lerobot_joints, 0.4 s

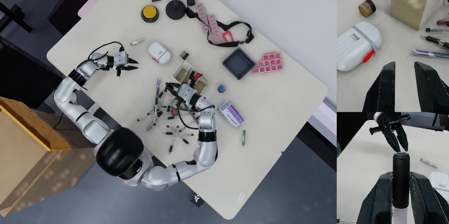R joints -79 -44 48 16 58 21 62, 305 41 239, -13 95 -28, 99 15 7, 14. L joints -8 82 -3 1 -57 15 -50, 300 226 133, 55 -66 -51, -77 -64 1, 17. Camera 138 -98 1328, 8 8 -99, 63 -77 -1
{"right_j1.pos": -79.4, "right_j2.pos": -43.9, "right_j3.pos": 47.7, "right_j4.pos": 16.4, "right_j5.pos": 58.2, "right_j6.pos": 20.9, "right_j7.pos": 61.7, "right_grip.pos": 17, "left_j1.pos": -7.8, "left_j2.pos": 81.8, "left_j3.pos": -2.8, "left_j4.pos": 1.4, "left_j5.pos": -56.9, "left_j6.pos": 15.1, "left_j7.pos": -50.3, "left_grip.pos": 21}

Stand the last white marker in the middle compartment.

{"right_j1.pos": -78.0, "right_j2.pos": -40.2, "right_j3.pos": 43.8, "right_j4.pos": 25.0, "right_j5.pos": 60.7, "right_j6.pos": 19.4, "right_j7.pos": 52.8, "right_grip.pos": 0, "left_j1.pos": -7.8, "left_j2.pos": 81.8, "left_j3.pos": -2.8, "left_j4.pos": 1.4, "left_j5.pos": -56.9, "left_j6.pos": 15.1, "left_j7.pos": -50.3, "left_grip.pos": 20}
